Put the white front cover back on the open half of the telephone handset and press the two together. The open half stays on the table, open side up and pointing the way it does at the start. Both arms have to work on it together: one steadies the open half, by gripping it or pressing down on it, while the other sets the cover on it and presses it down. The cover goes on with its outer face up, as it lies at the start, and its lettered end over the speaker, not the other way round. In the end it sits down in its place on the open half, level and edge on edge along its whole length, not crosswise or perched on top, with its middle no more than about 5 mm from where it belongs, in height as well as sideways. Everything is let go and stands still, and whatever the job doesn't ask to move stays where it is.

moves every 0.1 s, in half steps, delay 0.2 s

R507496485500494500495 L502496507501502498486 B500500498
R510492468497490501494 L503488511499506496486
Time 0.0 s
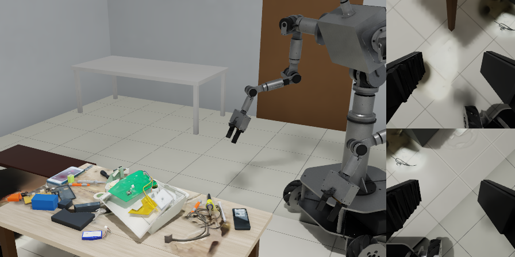C520 R557727821460591488468498595070e653642854 L637732623459590487470500595067e733638651 E500542

R520486439495480503500 L508478528498512493500
R531480416493470502500 L512472542499516489500e515490467
R537476405492466504500 L513466546499518489500e511490457
R537476398492466504500 L514464547499520489500
R539476399492466504500 L514466549500520487500
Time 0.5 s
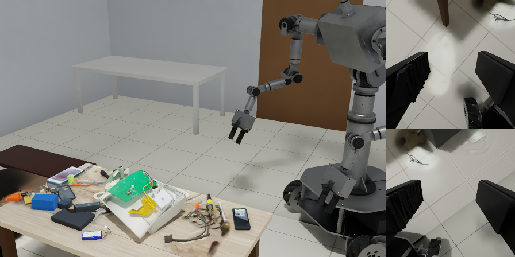C520 R563723804462589477449500586067e654642854 L639726632464593491481503598059e734637649 E500542

R537474398492464504500 L513466550500520487500
R537474396492464504500 L513464550500520487500e491500474
R537472398492464504500 L511464550500520487500e487500469
R539472399492464504500 L512466548499520489500
R535472398492466506500 L513466550499520489500
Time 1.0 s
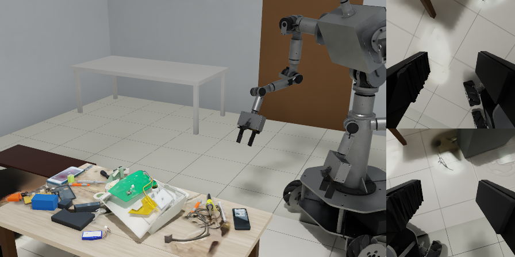C520 R574717777469586459423503564067e653642851 L644717646476597497501504600059e732637645 E500542

R537474398492466504500 L513464550500520487500
R539472399492464504500 L513466550500520487500e470510490
R536470400492464504500 L511466552500518487500e467510492
R536472400492464504500 L511464550499520489500
R536472400491464503500 L511466550499520489500
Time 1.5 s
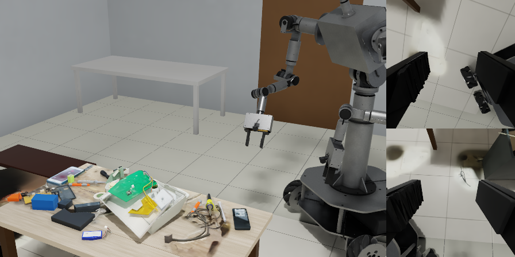C520 R585709748483581444405501531067e645643843 L649707662490599500523503597059e725639645 E500542

R536472400492466504500 L514468549500518487500
R528476419494472505500 L508472542501514492500
R523478434495478503500 L506478533500512494500
R516484457496486501500 L506486521499508496500e476504490
R510490474496492501500 L501490511501504498500e480502483
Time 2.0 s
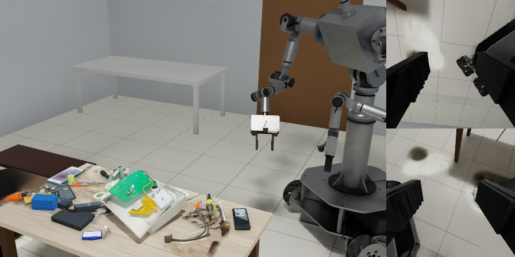C520 R592704728496578438400499506067e638643834 L652700672499600500536500593059e718641647 E500542

R504494487 L500496500
R502496494
R503498497
R503498497
R501498496
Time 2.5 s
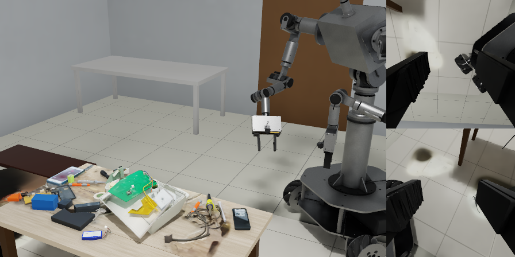C520 R593703725498577437400499503067e635643832 L652699674500600501538499592059e715642647 E500542

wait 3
B505500499
B510500499
B515499498
B518499498
B519499498
B519498498
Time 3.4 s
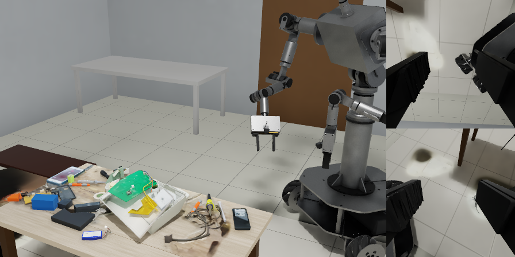C520 R591703724498577436400499503067e633643831 L649699673500600501538499592059e712642646 E500542

B519498498
B519498498
B518498498
B518498498
B518498498
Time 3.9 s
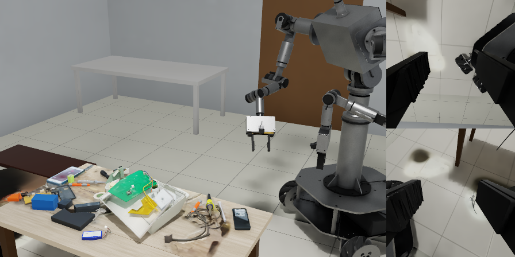C520 R584703723497577436400499503067e627643830 L643699672500600501539499592059e706642644 E500542

B518498498
B519498498
B519498498
B519498498
B519498497
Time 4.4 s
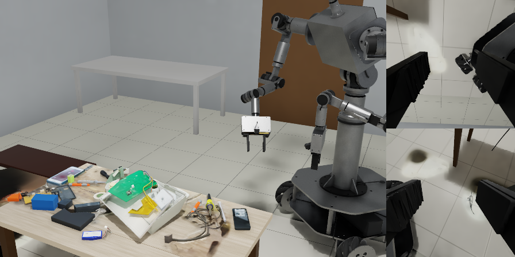C520 R578703722497577436400499504067e622643829 L636699671500600501539499592059e699642643 E500542

B519498497
B518498498
B518498498
B518497498
B518497498
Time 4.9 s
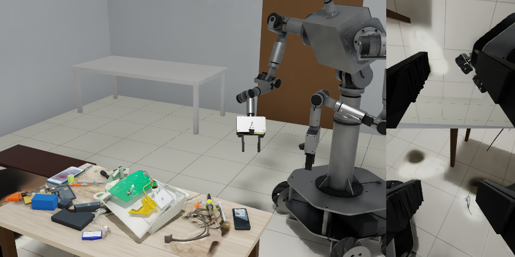C520 R571703722497577436400499504067e616643828 L629699670500600501540499592059e692642641 E500542

B519497498
B519498498
B519498498
B519498497
B519498498
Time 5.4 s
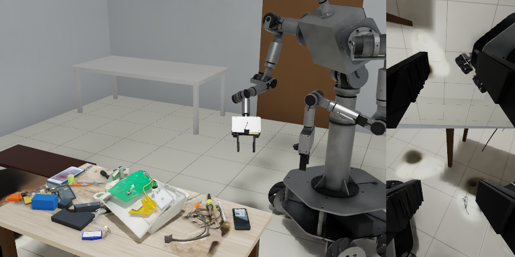C520 R566703721496577436400499505067e610643827 L623699669500600501540499592059e686642640 E500542

B519498498
B518498498
B518498498
B518498498
B519498497
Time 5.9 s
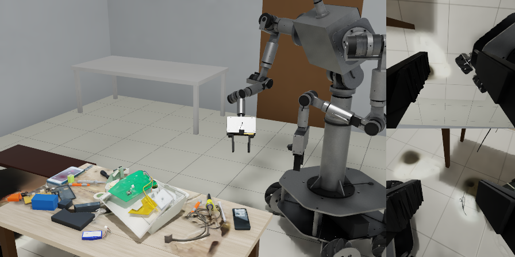C520 R560703720496577436400499505067e605643826 L617699668500600501541499591059e679642639 E500542

B519498497
B519498498
B519498498
B518498498
B518498498
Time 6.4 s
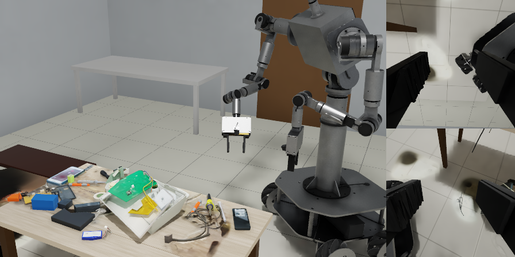C520 R553703720496577436400499506067e599643825 L610699667500600501541499591059e672642637 E500542

B518498497
B519498498
B519498498
B519497498
B519497498
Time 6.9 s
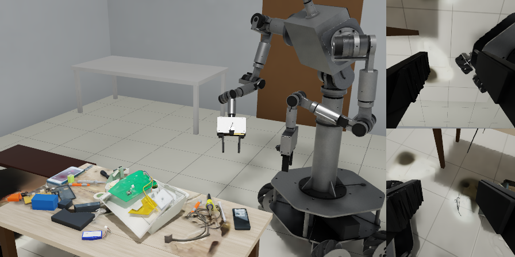C520 R547703719495577437400499506067e593643824 L604699666500600501542499591059e666642636 E500542

B519497498
B519498497
B518498498
B518498498
B518498498
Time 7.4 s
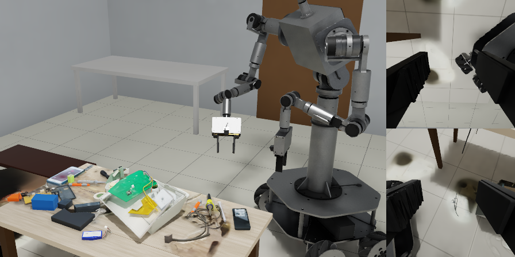C520 R541703719495577437400499507067e588643824 L597699665500600501542499591059e659642635 E500542

B519498498
B519498497
B519498497
B519498498
B518498498
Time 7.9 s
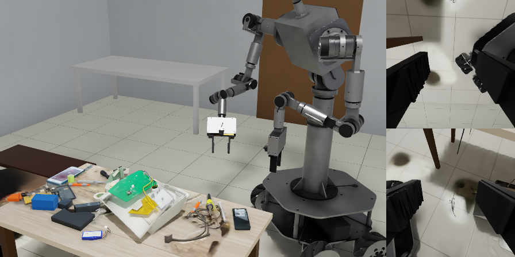C520 R534703718495577437400499507067e582643823 L590699664500600501543499590059e652642634 E500542

B518498498
B518498498
B519498498
B519498498
B519498498
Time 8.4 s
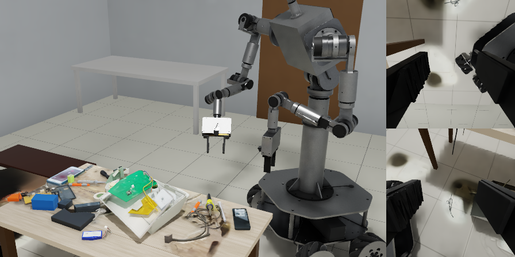C520 R528703717494577437400499508067e576643822 L583699663500600501543499590059e645642633 E500542

B519498497
B518498497
B518498498
B518498498
B519498498
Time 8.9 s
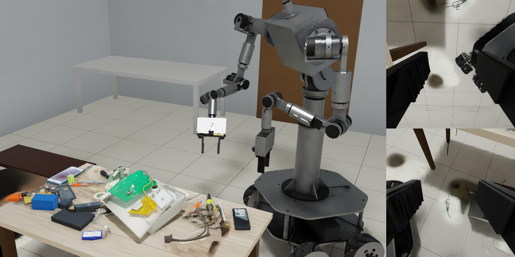C520 R521703717494577437400499508067e570643821 L577699663500600501544499590059e638642631 E500542

B519498498
B519497498
B519497498
B519498498
B519498498
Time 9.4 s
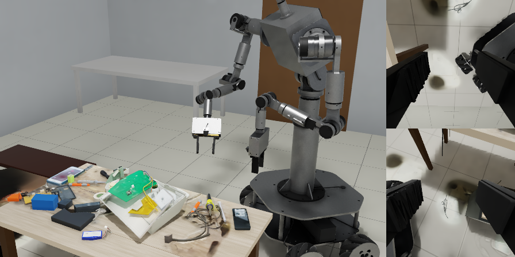C520 R515703717494577437400499509067e564643820 L570699662500600501544499590059e631642630 E500542

B519498497
B518498497
B518498498
B518498498
B518498498
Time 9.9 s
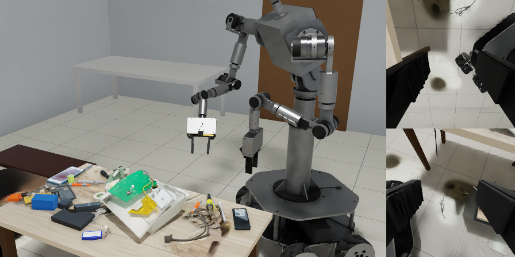C520 R509703716493577437400499509067e559643820 L564699661500600501544499590059e625642629 E500542

B519498498
B519498498
B519498497
B519498497
B519498498
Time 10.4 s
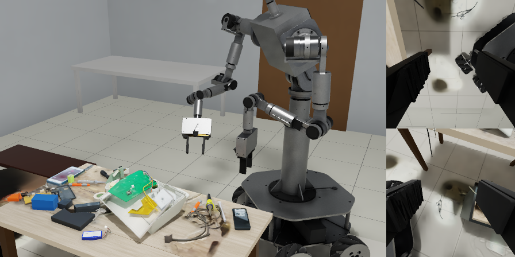C520 R503703716493577437401499510067e553643819 L557699661500600501545499589059e618642628 E500542

B519498498
B519498498
B518498498
B518498498
B518498498
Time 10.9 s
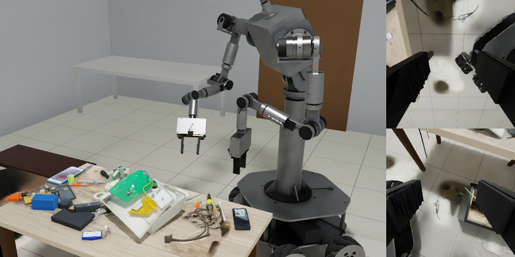C520 R496703715493577437401499511067e547643818 L550699660500600501545499589059e611642627 E500542

B519498498
B519497497
B519497498
B519498498
B519498498
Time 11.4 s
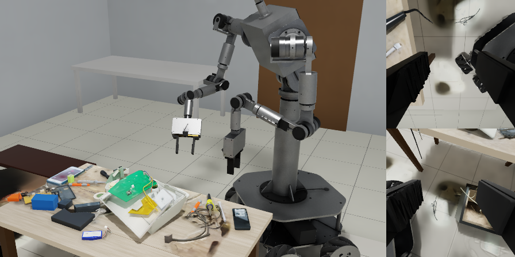C520 R490703715492577437401499511067e541643818 L544699659500600501546499589059e605642627 E500542

B518498498
B518498498
B518498497
B519498497
B519498498
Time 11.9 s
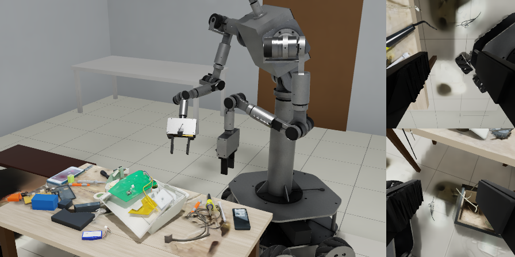C520 R484703715492577437401499512067e536643817 L537699659500600501546499589059e598642626 E500542

B519498498
B519498498
B519498498
B519498498
B518498497
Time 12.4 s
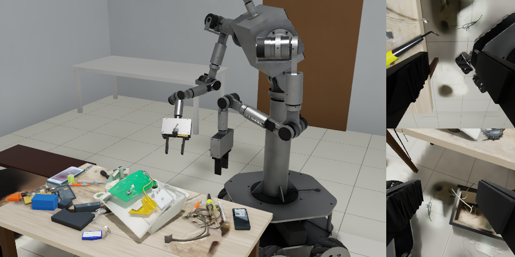C520 R478703715492577437401499512067e531643817 L531699658500600501547499588059e592642625 E500542

B518498498
B518498498
B519498498
B519498498
B519498498
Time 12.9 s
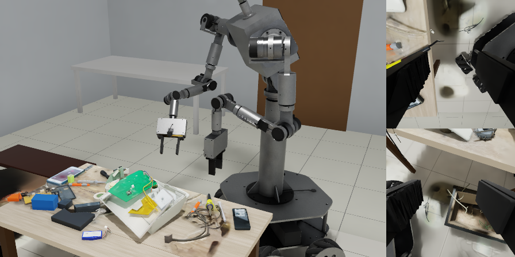C520 R472703714491577437401499513067e525643816 L525699658500600501547499588059e585642624 E500542

B519498498
B518498497
B518498497
B518498498
B519498498
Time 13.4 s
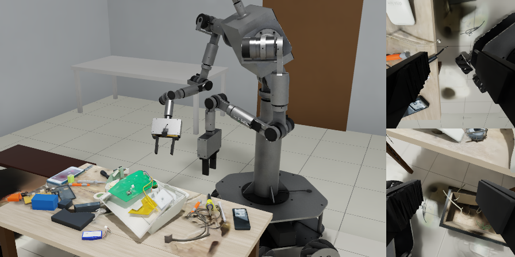C520 R465703714491577437401499513067e518643816 L518699657500600501548499588059e577642623 E500542

B519498498
B519498498
B519497498
B519497498
B519498498
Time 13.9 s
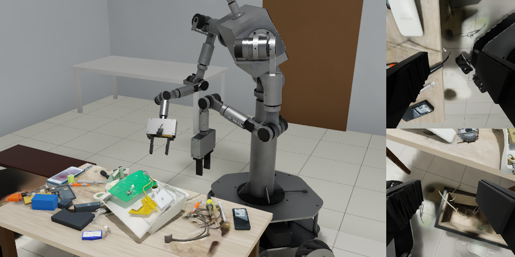C520 R459703714491577437401499514067e513643815 L512699657500600501548499588059e571642623 E500542

B519498497
B518498497
B518498498
B518498498
B519498498
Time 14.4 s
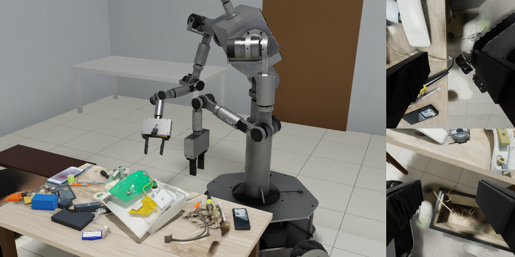C520 R452703714490577437401499514067e507643815 L505699657500600501549499587059e564642622 E500542

B519498498
B519498498
B519498497
B519498497
B519498498
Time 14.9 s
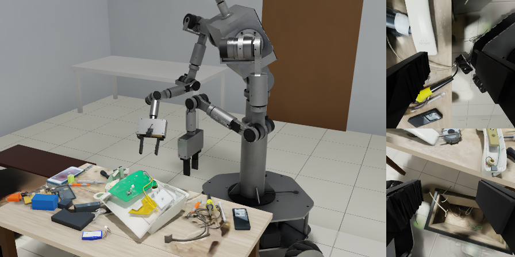C520 R446703714490577437401499515067e501643815 L498699656500600501549499587059e557642621 E500542

B519498498
B518498498
B518498498
B518498498
B519498498
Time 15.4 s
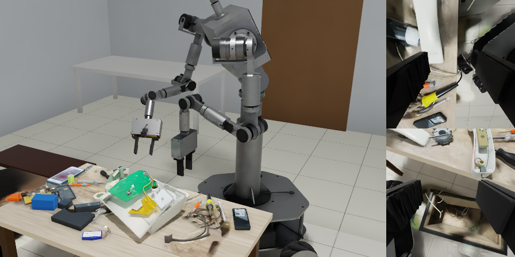C520 R441703714490577437401499515067e496643814 L492699656500600501550499587059e551642621 E500542

B519498497
B519498497
B519498498
B519498498
B519498498
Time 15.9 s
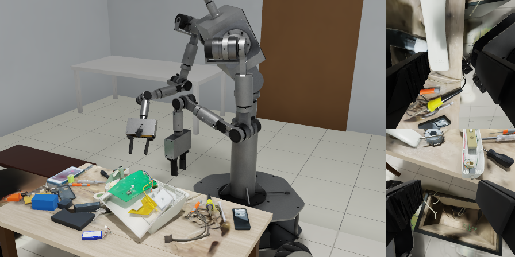C520 R434703714489577437401499516067e490643814 L485699655500600501550499587059e544642620 E500542

B519498498
B518498498
B518498498
B518498497
B519498497
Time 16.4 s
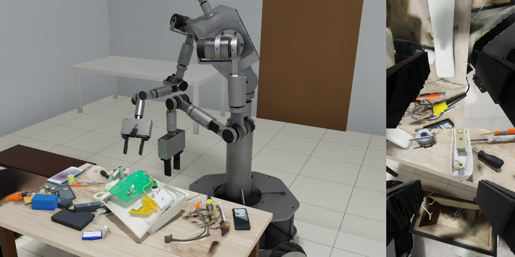C520 R428703714489577437401499516067e485643814 L479699655500600501550499586059e538642619 E500542

B514498498
B509498499
hold
hold
hold
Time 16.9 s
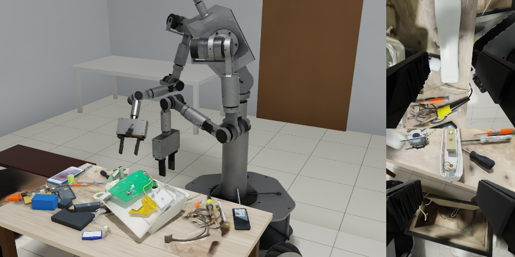C520 R424703714489577437401499517066e481643814 L474699655500600501551499586059e533642619 E505546

hold
E654615
E654615
E607568
E537517
E505502
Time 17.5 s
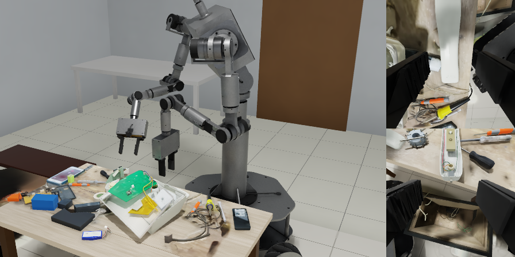C520 R423703714489577437401499517066e480643813 L474699655500600501551499586059e533642619 E526563

hold
hold
R501508496504498498500 L500510500
R497516490508498499500 L500522497
R493532480514500498500 L500544493
R492548471518498496500 L500562490498498499500
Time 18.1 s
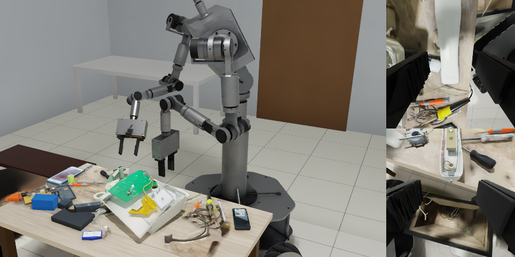C520 R423705713490579439401499516066e478642811 L474701655499600501551499586059e533641619 E531565

R492540471517498498500 L503556490
R492530474513498500500 L502544491498498499500
R496518482507498500500 L502530494e494498485
R499512492506500499500 L501518496e492498484
R498506496 L500508497
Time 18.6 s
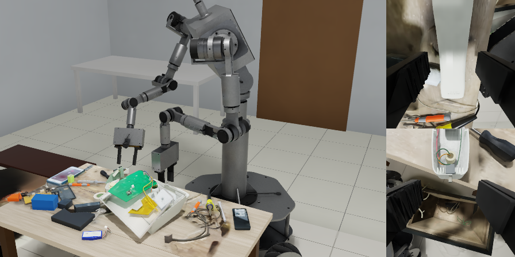C520 R422715707492587451401499514066e472639801 L474714653500600500549500587059e534641616 E531565

hold
hold
hold
R501508496498500499494 L502506501
R499514492498500499494 L502512504
R498514489 L501514506
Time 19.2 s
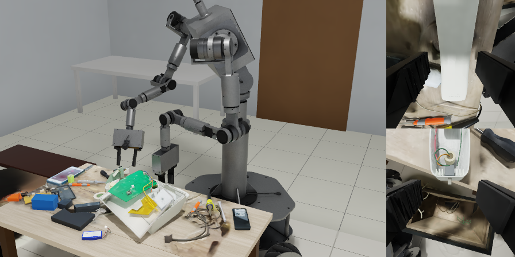C520 R421717707493587452401500515063e470637798 L474715653500600500549500587058e533641615 E531565

R498514489 L501512506
R500512493 L502508504
R499508494 L500506503
R500504497 L502504501
hold
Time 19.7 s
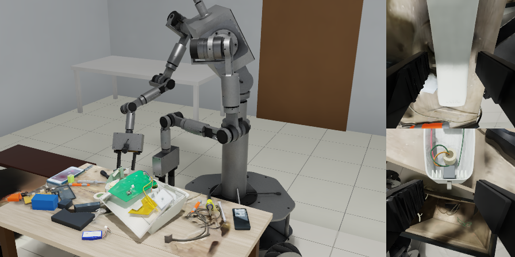C520 R421720704493587452401500515061e469636796 L474718654500600500549500587058e533641615 E531565

Le496500492
Le494500491
hold
hold
hold
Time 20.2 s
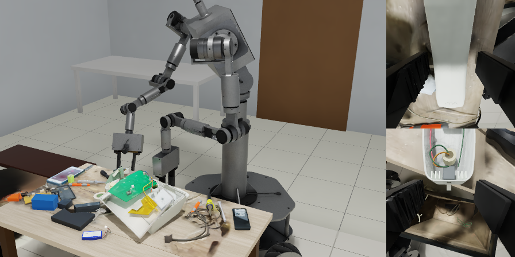C520 R421720704493587452401500515061e469636796 L474718654500600500549500587058e533641615 E531565

R500500500500500500495 L500500500500500500495
R500500500500500500495 L500500500500500500495
R500500500500500500493 L500500500501500498493
R500502500500500500495 L500500500501500498495
R501502498500500500493 L500502500500500500493
R500500500500500500495 L500502500500500500495
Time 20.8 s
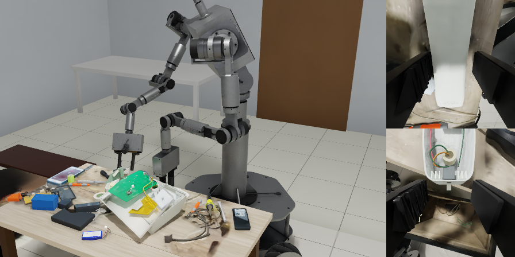C520 R421720704493587452401500515053e469636796 L474718655501600500549499587050e532641615 E531565

R500500500500500500493 L500500500500500500493
R500500500500500500495 L500500500500500500495
R500500500500500500493 L501500498500500500493
R500500500500500500495 L502500501500500500495
R500502500500500500495 L502500501500500500493
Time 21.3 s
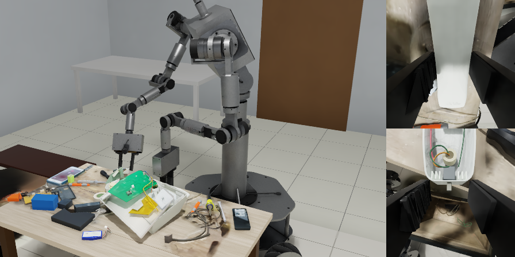C520 R421720704493587452401500514046e469636796 L474718655500600500549500587040e532641615 E531565

R500500500500500500506 L500500500500500500495
L500500500500500500495
L500500500500500500506
hold
hold
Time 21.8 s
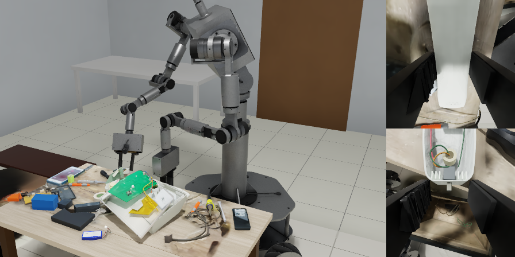C520 R421720704493587452401500515046e469636796 L474718655500600500549500587039e532641614 E531565

hold
L500488500
L500474500
L492454504
L483436510502502501500
L454452525502506501500
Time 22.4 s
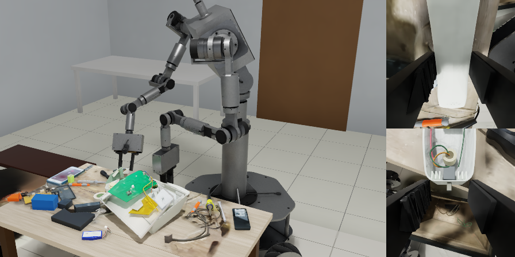C520 R421720704493587452401500515046e469636796 L474713654501600499549500587039e529641616 E531565

L430472537500510500500
L417484543500510503500
L416492545500510503500
L419496544500512500500
L417496543502512501500
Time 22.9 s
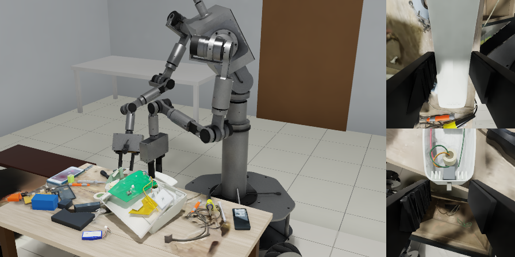C520 R421720704493587452401500514046e469636796 L457705663500600500556500583039e513642622 E531565

L417496540502518501500e412482521
L417498537500526500500e408476519
L424498528499534502500
L433496522500540503500
L450498513502542501500
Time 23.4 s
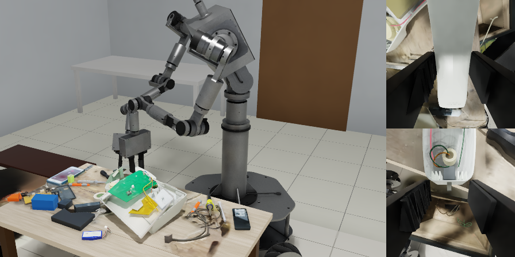C520 R421720704493587452401500514046e469636796 L434705674500600501576499565039e491637629 E531565

L464498505500542500500
L469498502499542502500
L473500500500542503500
L476502499502542501500
L474502498500542500500
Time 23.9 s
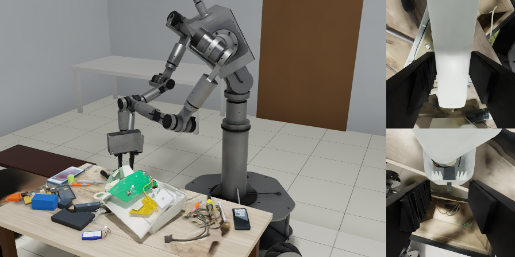C520 R421720704493587452401500514046e469636796 L425705676499600502596500527039e480632630 E531565

L473504500500540500500
L473508502500540500500
L475514506500534500500
L477516508500526500500
L485512506500516500500
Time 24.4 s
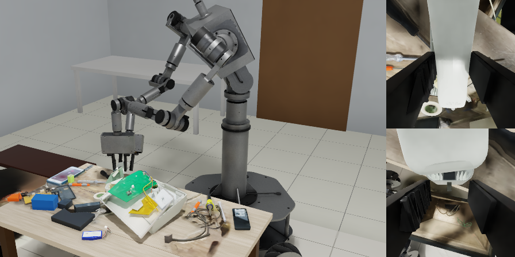C520 R421720704493587452401500514046e469636796 L419707676500600502600500493039e474629630 E531565

L491506506500508500500
L496504502
hold
hold
hold
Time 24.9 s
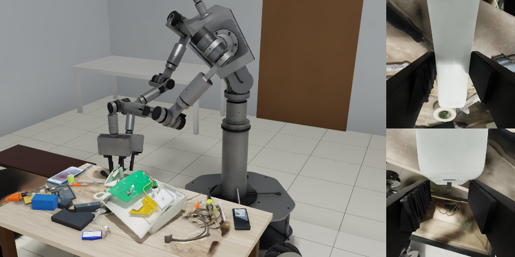C520 R421720704493587452401500514046e469636796 L416709677500600502599500485039e472627632 E531565

L501504498
L504510495
L504512495
L504512495
L504508495
L502506497
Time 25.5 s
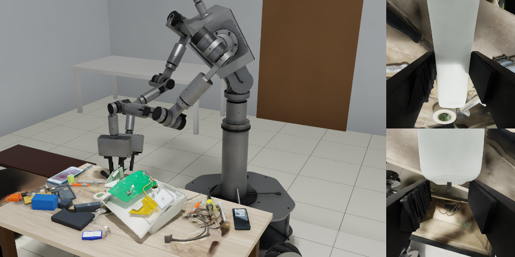C520 R421720704493587452401500514046e469636796 L417711677500600503599500485039e472627631 E531565

L501504498
hold
hold
hold
hold
L498500499500498500500
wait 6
L500500500500498500514
L500500500500498500511
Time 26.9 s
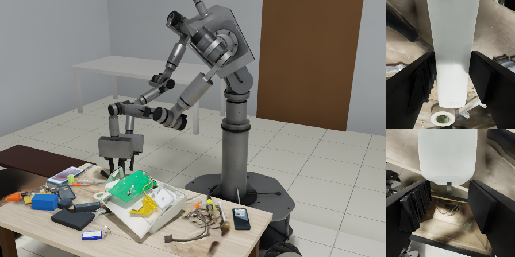C520 R421720704493587452401500514046e469636796 L417712676500600503599500485039e473627631 E531565

hold
hold
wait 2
L499490502
L499480504
L499482504
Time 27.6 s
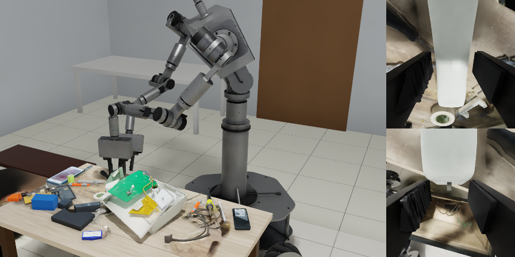C520 R421720704493587452401500514046e469636796 L417711676500600502599500486051e473627631 E531565

L500486503503500500500
L500492503503500500463
L500498500500500500463
L500502500500500500489
L500504503
